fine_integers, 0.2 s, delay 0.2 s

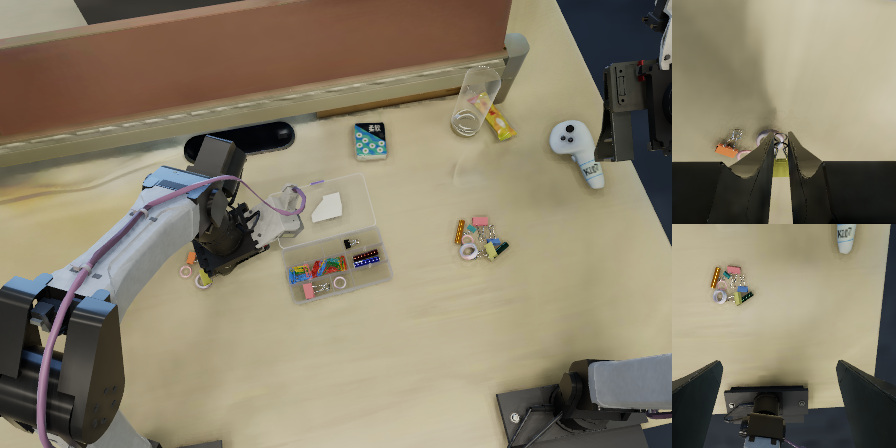R 272 -359 317, 44 -1 -90, -3 -100 0, 87. L 291 173 51, -2 -20 -98, -97 -23 6, 10. Camera 3 43 868, 38 -6 -92, -16 -99 0
27160,-35922,31659,30560,-469,7144,8700,29140,17291,5135,23365,-18352,1642,980

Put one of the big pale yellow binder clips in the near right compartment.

27181,-35924,31674,30555,-464,7163,8700,29700,16995,7215,23248,-18486,2509,0
